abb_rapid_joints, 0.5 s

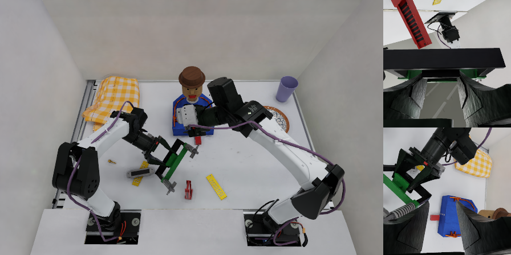R joints 42 86 93 -44 -37 -57, 258 24 313, 7 88 -48, 87 18 46, 46. L joints -16 94 65 -67 58 -56, 196 83 176, -29 -79 -53, 76 -53 37, 52. Camera -139 -17 935, 53 2 -85, 1 -100 -2
T_ROB_R: MoveAbsJ [41.7,86.4,93.3,-43.9,-36.8,-56.8], vmax, fine, tool0;
T_ROB_R: g_MoveTo 46.4;
T_ROB_L: MoveAbsJ [-16.1,94.3,65.1,-67.1,57.8,-55.9], vmax, fine, tool0;
T_ROB_L: g_MoveTo 51.6;

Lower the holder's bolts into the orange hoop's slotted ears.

T_ROB_R: MoveAbsJ [19.7,92.2,81.0,-22.4,-58.8,-1.7], vmax, fine, tool0;
T_ROB_R: g_MoveTo 47.6;
T_ROB_L: MoveAbsJ [-19.6,94.0,70.5,-58.7,40.4,-45.6], vmax, fine, tool0;
T_ROB_L: g_MoveTo 10.9;
